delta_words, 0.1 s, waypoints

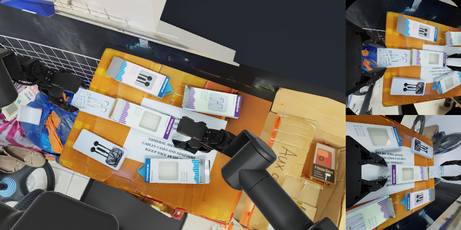R 26 982 148, -54 82 20, 36 1 93, 46. L -315 954 264, 31 94 -10, -28 0 -96, 72. Camera 1001, 0 98 21, 100 0 0

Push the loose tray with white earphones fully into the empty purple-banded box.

R down 1 tipaway 0 close 1 L right 6 up 2 away 4 cw 3 tipleft 1 close 15
